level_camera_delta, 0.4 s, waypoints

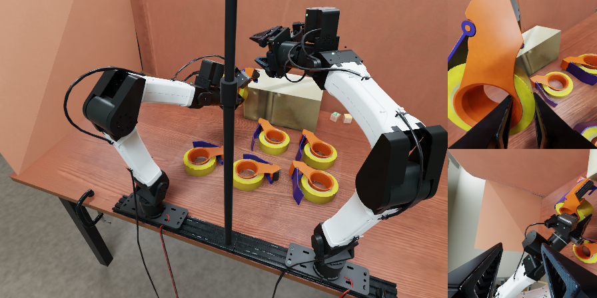R 83 293 708, -69 18 70, 30 95 5, 58. L 48 512 832, 57 46 68, 61 31 -73, 29. Camera 733, 0 67 74, 100 0 0

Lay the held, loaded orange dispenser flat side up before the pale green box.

R501506498498500500501 L471576528451501545471
